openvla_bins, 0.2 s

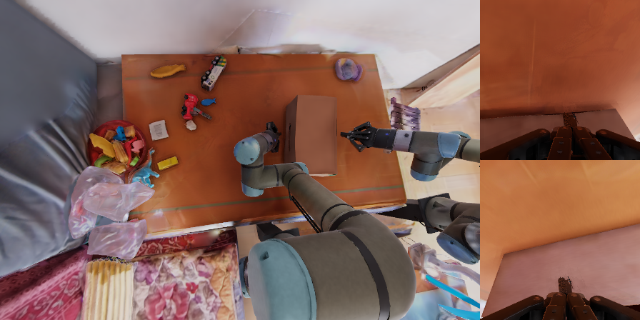R 439 -106 805, -71 -20 68, -40 90 -16, 0. L 166 -112 829, 48 -30 83, -22 -95 -22, 0. Camera 849, 10 -13 -99

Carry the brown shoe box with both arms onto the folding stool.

128 129 133 128 128 128 0 129 128 124 122 121 122 1
